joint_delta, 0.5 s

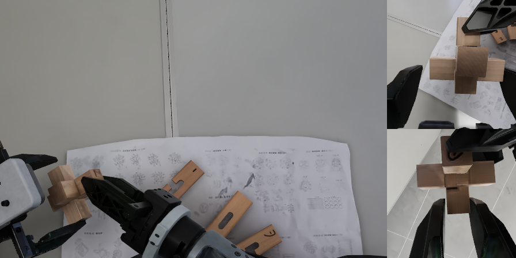R joints -52 -34 71 -39 -78 23 34, 215 104 183, 48 86 -17, -26 32 91, 19. L joints 29 80 53 -48 -69 45 -34, 201 145 166, 45 -62 -65, -84 -54 -7, 75. Camera 117 -12 708, 31 3 -95, 10 -99 0

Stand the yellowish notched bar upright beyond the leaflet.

R500500500500500498500481 L499378448513583377417501
